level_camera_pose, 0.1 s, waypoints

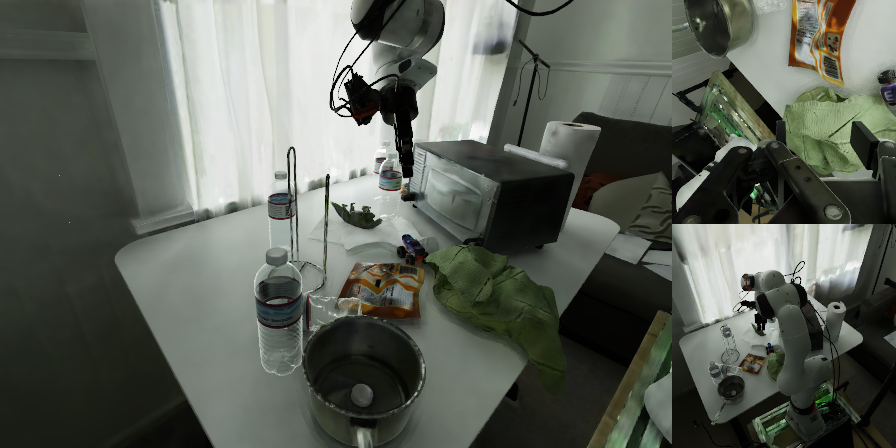R 150 192 634, 10 74 -66, 22 63 74, 56. Camera 419, 1 45 89, 100 -3 0
R538548409510574434522563574056

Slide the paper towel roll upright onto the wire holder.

R553538413509579440529556578056
